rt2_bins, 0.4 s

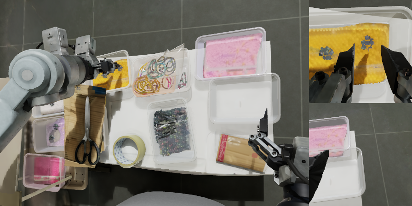R 455 -296 201, 79 -7 -61, -9 -100 0, 91. L 591 161 55, 22 -1 -97, 9 -100 3, 29. Camera 448 -200 700, 4 33 -94, 1 -94 -33

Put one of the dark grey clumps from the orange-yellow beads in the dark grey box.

0 128 128 128 128 128 129 0 131 128 107 128 128 128 188
